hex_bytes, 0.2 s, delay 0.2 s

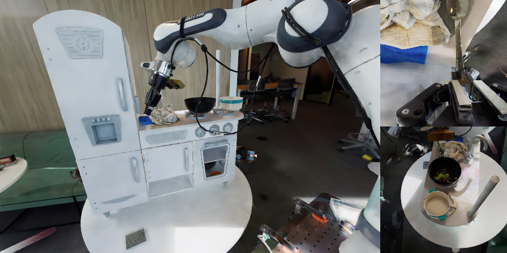R -191 146 646, -37 89 -28, 53 -5 -85, 19. Camera 220, -1 32 95, 100 4 0

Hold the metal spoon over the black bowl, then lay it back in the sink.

82C7E98487F57F67E7FFF
